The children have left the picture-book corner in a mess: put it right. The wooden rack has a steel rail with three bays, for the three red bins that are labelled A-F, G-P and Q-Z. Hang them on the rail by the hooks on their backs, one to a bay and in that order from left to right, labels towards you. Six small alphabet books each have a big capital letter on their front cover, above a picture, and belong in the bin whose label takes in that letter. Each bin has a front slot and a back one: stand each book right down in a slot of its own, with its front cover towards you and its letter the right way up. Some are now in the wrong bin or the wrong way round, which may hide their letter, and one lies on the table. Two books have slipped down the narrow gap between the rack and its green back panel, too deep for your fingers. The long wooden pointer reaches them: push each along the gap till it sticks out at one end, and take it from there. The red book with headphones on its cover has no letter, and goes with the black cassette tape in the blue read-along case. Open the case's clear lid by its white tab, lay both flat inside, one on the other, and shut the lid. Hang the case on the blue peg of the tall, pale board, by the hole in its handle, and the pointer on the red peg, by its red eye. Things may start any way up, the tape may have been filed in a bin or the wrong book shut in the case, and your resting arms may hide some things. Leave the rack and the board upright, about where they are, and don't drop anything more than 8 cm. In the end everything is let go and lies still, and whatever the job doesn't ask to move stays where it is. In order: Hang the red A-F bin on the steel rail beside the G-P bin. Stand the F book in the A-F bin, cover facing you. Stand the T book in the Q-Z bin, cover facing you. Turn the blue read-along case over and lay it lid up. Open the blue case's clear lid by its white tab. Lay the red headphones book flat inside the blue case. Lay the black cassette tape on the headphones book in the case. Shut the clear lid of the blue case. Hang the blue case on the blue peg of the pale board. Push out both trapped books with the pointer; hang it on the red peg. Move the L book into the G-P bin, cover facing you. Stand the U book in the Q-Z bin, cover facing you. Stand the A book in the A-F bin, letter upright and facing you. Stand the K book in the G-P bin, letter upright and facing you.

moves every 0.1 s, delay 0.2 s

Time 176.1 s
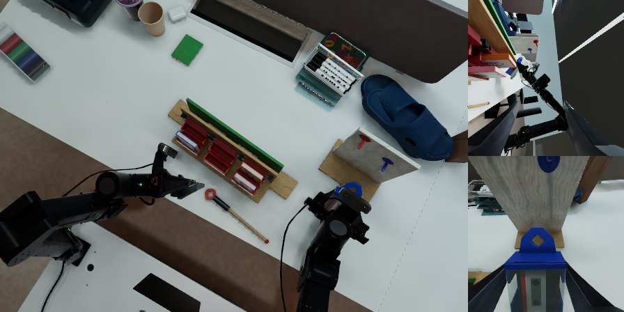C578 R578754274550551570581501442074 L485733279598480501480402500072

R517467510521500484490
R516470511521499484490
R515474512521499484490
R511479511518499487490
R508482508514499490490
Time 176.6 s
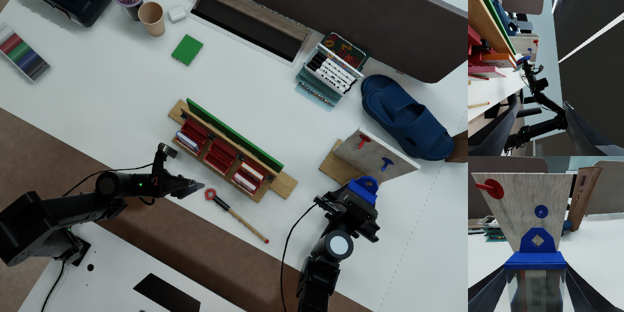C578 R585744278557519580582500442074 L485733279598480501480402500072

R506485506511499492490
R505488505509499493490
R504490506508499494490
R504490506508499494490
R503490505506499495490
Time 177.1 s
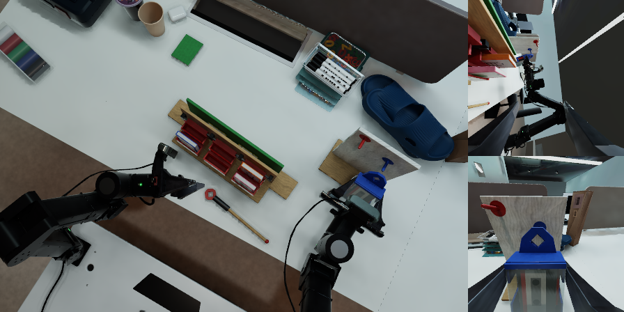C578 R588742281558504582582500442074 L485733279598480501480402500072

R502491502505500496490
R501491501504500497490
R500492501503500498490
R500493501503499498490
R500493501503499498490
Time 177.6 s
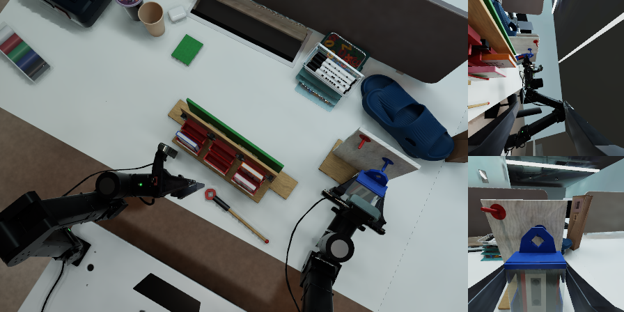C578 R589741282557499582582500443074 L485733279598480501480402500072

R500493501503500498490
R500493501502500498490
R500493501503500498490
R500493501503500498490
R500493501503500498490
R500493501503500498490
R500493501503500498490
R500494500
R500497500
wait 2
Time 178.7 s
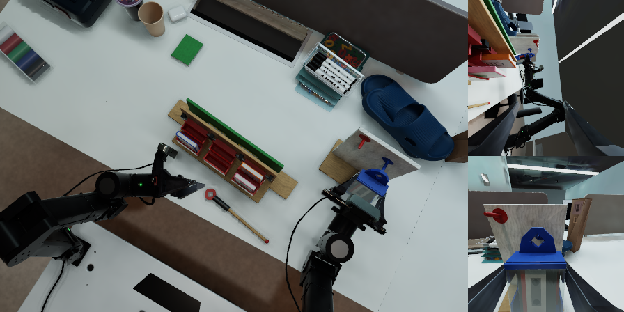C578 R589740282557496582582500443074 L485733279598480501480402500072

hold
R503500503
R505501506499499500490
R506502508
R506503509
R506506509
R506506509
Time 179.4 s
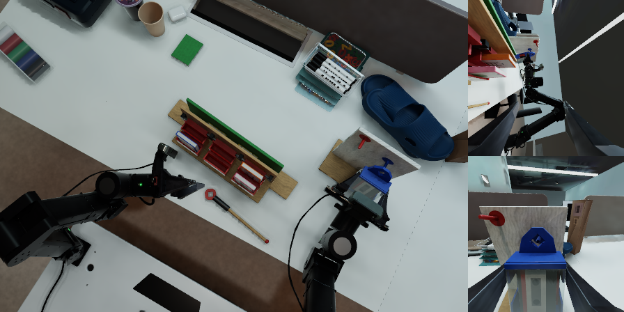C578 R591739284557495582582500443074 L485733279598480501480402500072

R506505508
R505503507
R505503506
R504503506
R502507504
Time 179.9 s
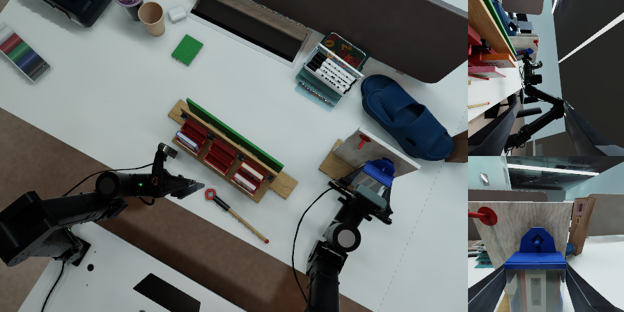C578 R593740288557496582582500443074 L485733279598480501480402500072

R501509502
R500506501
hold
hold
hold
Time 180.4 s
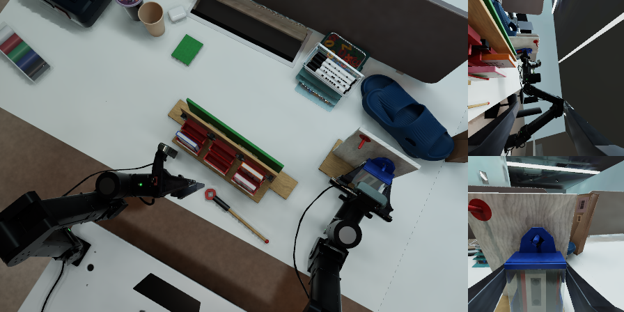C578 R594743289557497582582500443074 L485733279598480501480402500072

R500500500501500500514 L494498501503500503500
R500500500500500500512 L488496501505499506500
R494502490500500500508 L480495502509499511500
R487508481 L475498502511499516500
R484507477497500501500 L472499502512500518500
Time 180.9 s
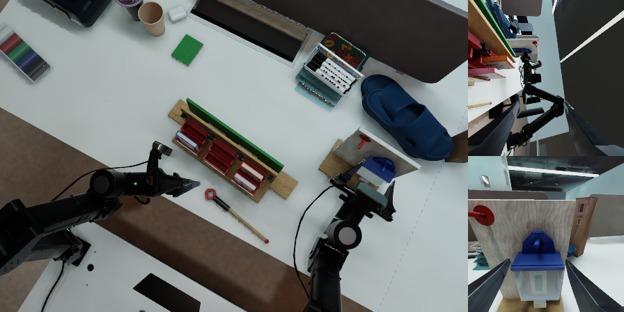C578 R594742289557495582582500443084 L480730279599485502485401493072

R484504479497500501500 L471500502511500519500
R482507478492497499500 L470501501511500519500
R478510476487495498500 L470500500512500519500
R472514477483493497460 L472501500511500517500
R469519477482492497460 L475501499509500515500
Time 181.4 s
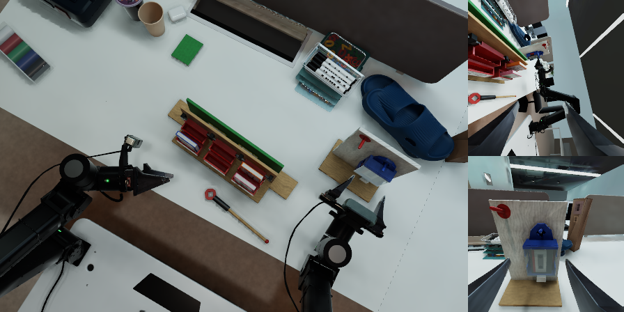C578 R585741278554498584584495446084 L466726282599511505511404473072

R470521480483493498460 L479501498508500512500
R469521481483493498477 L480499498508501512500
R467521481483493498490 L479498499508501512500
R469521482483494499500 L480498498508501511500
R469522482483493499500 L483499497506501509500
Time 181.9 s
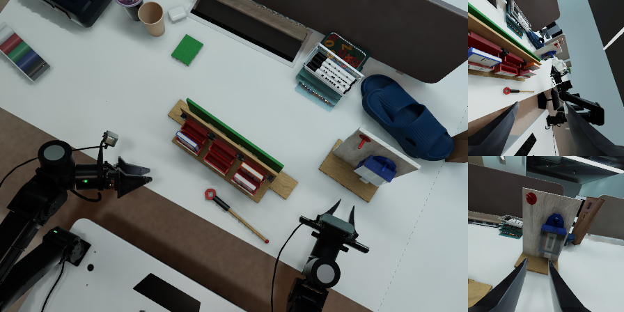C578 R571744268544512589589480459030 L455723283595529511531414460072

R467524481482493498500 L484498498506501509500
R470524483483494498500 L487498499505501507500
R470524484482495498500 L490500499504501506500
R468525484481494497500 L493501499502501505500
R473524485482495497500 L495500499502501503500
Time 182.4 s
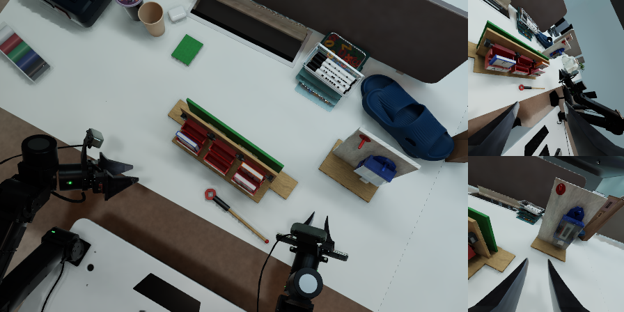C578 R556748262534527590592469474030 L448722283591539514541422452072

R473525486482495497500 L498500499
R469525487481494497500
R475519489484495497500
R475520490483495497500
R471521491481494496500
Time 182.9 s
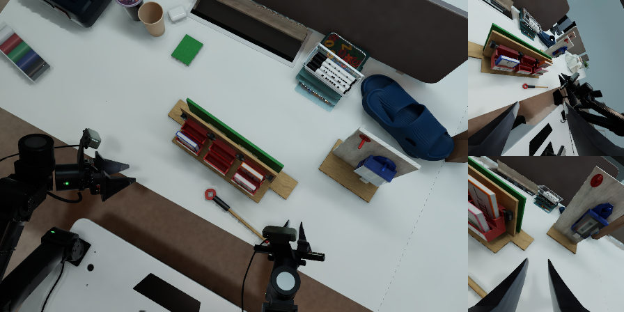C578 R541754258525544586592460493030 L447722283590542515543425450072

R477519492484495497500
R478521493483495496500
R473522495481494495500
R479518495485495496500
R481519495484495496500
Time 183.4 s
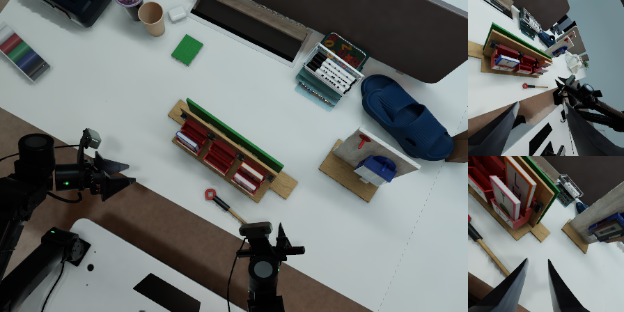C578 R527758258519560578589456513030 L447722283590542514543425450072

R477519498481494495500
R469522502478492494500
R471524502477492493500
R474523504477492493500
R475522505478491493500
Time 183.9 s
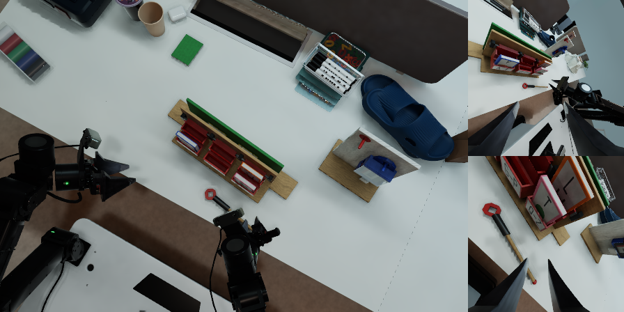C578 R514764261514576564583455535030 L447722283590542514543424450072

R475522507477490493500
R476522508477489493500
R487516500483493495500
R491514498485494495500
R491513500485494495500
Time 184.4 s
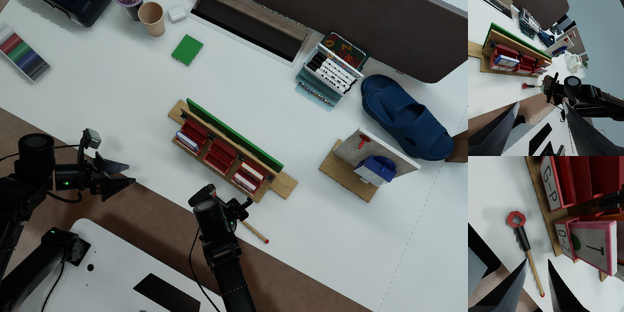C578 R501771269512589545573461557030 L447722283590542514543424450072

R489514501485494495500
R494512494487495496500
R495509493489496496500
R496508493489496496500
R496509493489497496500
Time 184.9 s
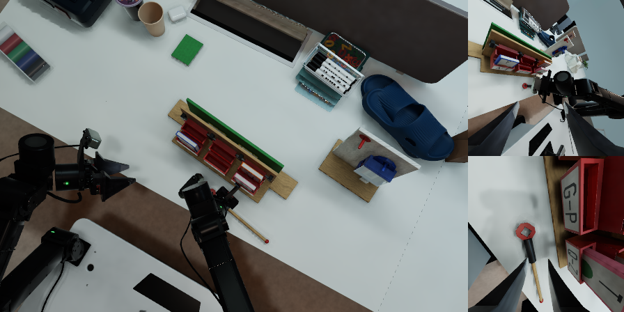C578 R496773274513593534567466566030 L447722283590542514543424450072

R498509491490497496500
R499508491491497496500
R498507491491497497500
R497507490490497497500
R498506489491498497500
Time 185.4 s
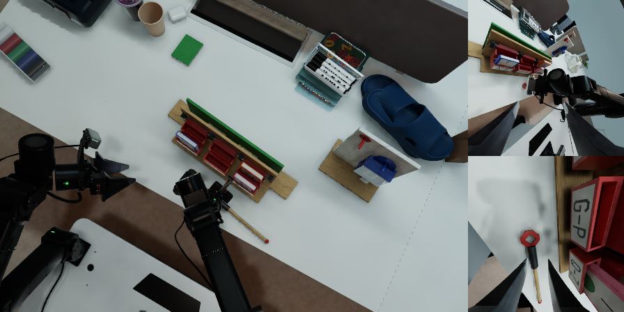C578 R493775276514595528563470571030 L447722283590542514543424450072

R501505488493499497500
R503504488494499497500
R504504489495499498500
R504504489495500498500
R504505489495500498500
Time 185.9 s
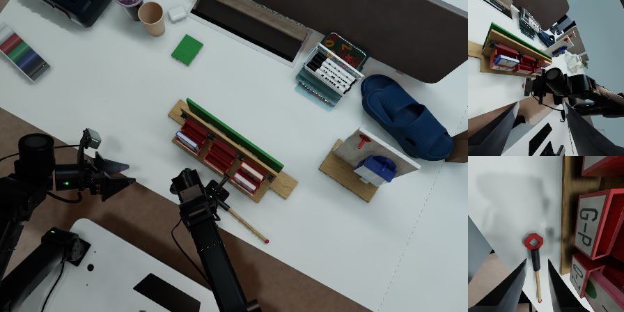C578 R491776275514596525562472573030 L447722283590542514543424450072

R505504489495500498500
R505504489495500498500
R504504489495500498500
R505504489495500498500
R505504489495500498500
R504504489495500498500
R505504489495500497500
R505504489495500497500
R505504489495500497500
R505504489495500498500
R505504489495500498500
R504504492496500498500
R504503493496500498500
R503503493497500498500
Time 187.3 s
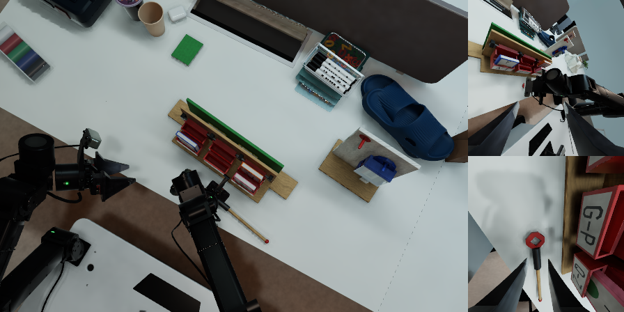C578 R491776275514596524561472574030 L447722283590542514543424450072

R503502493497500498500
R503502494497500498500
R504502494497500498500
R504502494497500499500
R503502494497500499500
R503502494497500499500
R503502494497500499500
R503502494497500499500
R504511495498500499500
R505518498
R504520500
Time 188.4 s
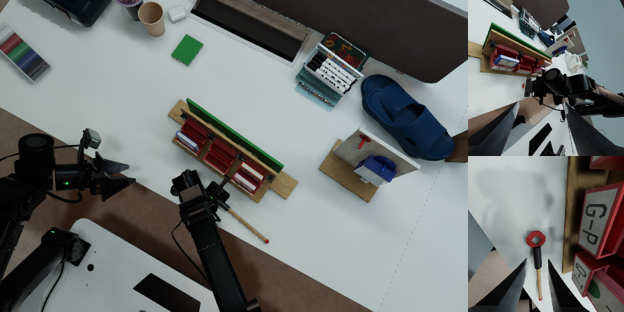C578 R492777274515596522561473574030 L447722283590542514543424450072

R504518501
R503514500
R502511499499500499500
R501506499499500499476
R501504499499500499476
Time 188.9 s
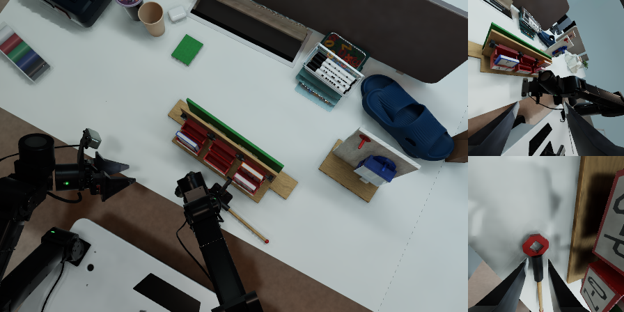C578 R494784274516596522561473574030 L447722283590542514543424450072

R501503499499500499487
R501503499499500499490
R500495498499500499490
R500488497499500499490
R499482496
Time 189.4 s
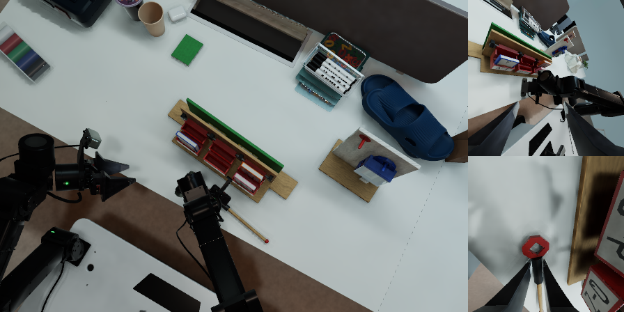C578 R493784274516596522561473574016 L447722283590542514543424450072

R499478495
R499480496
R500485496
R501492496
R501495497
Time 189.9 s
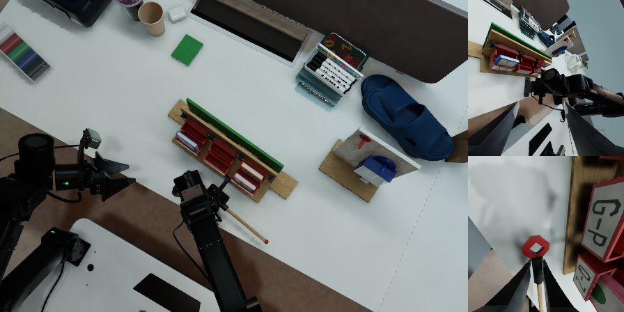C578 R492777273516596521560474575016 L447722283590542514543424450072

R501496499
R501496499
R501496499
R501497498
R501497499
